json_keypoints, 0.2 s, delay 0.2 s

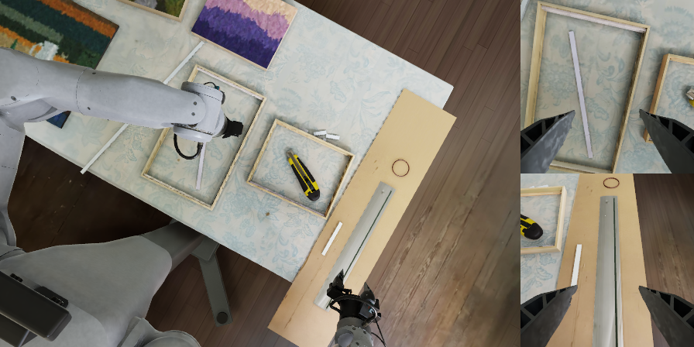R 234 -526 117, 56 -1 -83, -2 -100 0, 69. L 411 -10 152, 9 2 -100, 27 -96 0, 75. Camera 323 -180 960, 5 2 -100, 48 -87 0
{"right": {"points": [166.9, -524.4, 216.9, 234.9, -481.0, 117.4, 233.1, -570.3, 117.4]}, "left": {"points": [400.4, -12.8, 271.5, 424.1, -56.0, 152.2, 398.2, 35.8, 151.9]}}

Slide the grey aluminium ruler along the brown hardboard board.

{"done": true}
